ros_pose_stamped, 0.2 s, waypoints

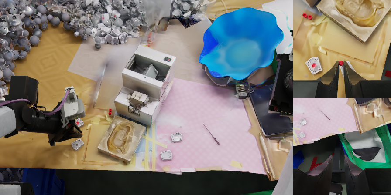R 280 -271 316, 48 1 -88, -1 -100 -1, 19. L 236 179 51, 39 -68 -62, -87 -49 0, 7. Camera -63 -99 802, 52 14 -84, 26 -97 0
right_pose: {position: {x: 0.2805, y: -0.2709, z: 0.3156}, orientation: {x: -0.968, y: 0.005, z: -0.250, w: 0.004}}
right_gripper: {position: 0.0190}
left_pose: {position: {x: 0.2362, y: 0.1788, z: 0.0506}, orientation: {x: 0.778, y: -0.452, z: 0.376, w: 0.221}}
left_gripper: {position: 0.0075}

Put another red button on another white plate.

right_pose: {position: {x: 0.2806, y: -0.2708, z: 0.3157}, orientation: {x: -0.968, y: 0.005, z: -0.250, w: 0.004}}
right_gripper: {position: 0.0198}
left_pose: {position: {x: 0.2243, y: 0.1870, z: 0.0468}, orientation: {x: 0.787, y: -0.433, z: 0.388, w: 0.207}}
left_gripper: {position: 0.0009}
